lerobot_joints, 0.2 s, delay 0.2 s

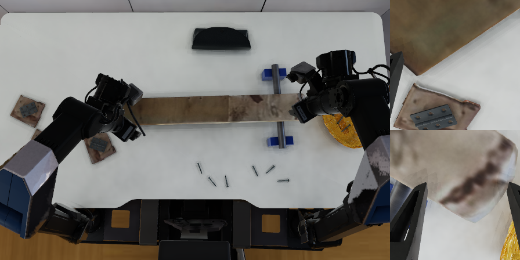R joints 7 112 -89 59 7 -26, 331 -273 93, 15 11 -98, 55 -83 -1, 59. L joints -24 106 -72 47 -3 13, 278 202 54, 12 -11 -99, -60 -80 2, 96. Camera 151 2 840, 14 1 -99, 3 -100 0
{"right_j1.pos": 6.7, "right_j2.pos": 111.5, "right_j3.pos": -88.9, "right_j4.pos": 58.9, "right_j5.pos": 6.6, "right_j6.pos": -26.5, "right_grip.pos": 61, "left_j1.pos": -23.7, "left_j2.pos": 105.8, "left_j3.pos": -72.0, "left_j4.pos": 46.9, "left_j5.pos": -2.5, "left_j6.pos": 12.5, "left_grip.pos": 99}

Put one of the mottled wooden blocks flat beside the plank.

{"right_j1.pos": 2.5, "right_j2.pos": 109.2, "right_j3.pos": -86.8, "right_j4.pos": 56.9, "right_j5.pos": 4.3, "right_j6.pos": -12.8, "right_grip.pos": 50, "left_j1.pos": -22.0, "left_j2.pos": 100.3, "left_j3.pos": -65.1, "left_j4.pos": 43.4, "left_j5.pos": 0.5, "left_j6.pos": -0.8, "left_grip.pos": 100}
